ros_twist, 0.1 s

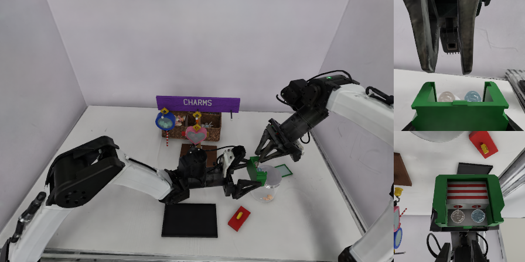R 261 -193 230, -14 62 -77, -99 -17 4, 19. L 246 -178 165, 15 -99 -1, -99 -15 2, 74. Camera -163 -11 691, 75 0 -67, 2 -100 2

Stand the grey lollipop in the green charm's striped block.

right_twist: {linear: {x: -0.002, y: -0.003, z: -0.011}, angular: {x: -0.05, y: 0.05, z: 0.05}}
right_gripper: {position: 0.019}
left_twist: {linear: {x: 0.000, y: 0.000, z: 0.000}, angular: {x: 0.00, y: 0.00, z: 0.00}}
left_gripper: {position: 0.068}
